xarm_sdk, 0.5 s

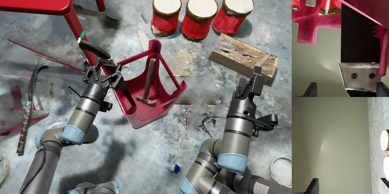R 445 -355 536, 94 -35 6, 6 -2 -100, 88. L 531 133 452, 94 -33 -6, 31 93 -20, 87. Camera 150 -4 1080, 36 0 -93, 0 -100 0
right.set_servo_cartesian([445.5, -354.7, 535.8, -86.7, 0.2, -110.4])
right.set_gripper_position(850)
left.set_servo_cartesian([531.3, 133.0, 452.0, -105.3, 77.9, -124.1])
left.set_gripper_position(847)

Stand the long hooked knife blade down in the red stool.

right.set_servo_cartesian([445.4, -354.8, 535.8, -86.6, 0.2, -110.5])
left.set_servo_cartesian([516.2, 182.2, 454.2, -105.6, 78.0, -124.4])
left.set_gripper_position(845)
